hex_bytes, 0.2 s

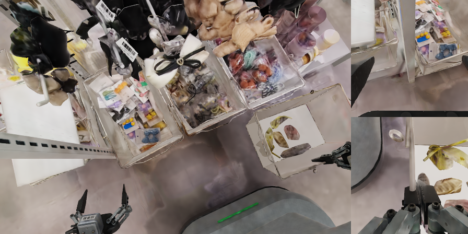R 494 675 -6, -58 81 -11, -33 -12 94, 3. L -189 562 -77, -13 57 81, 99 2 14, 101. Camera 950, 1 98 21, 100 -1 0

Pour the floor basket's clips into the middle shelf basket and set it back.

7F47F880E800800800FFF800800800800800800000
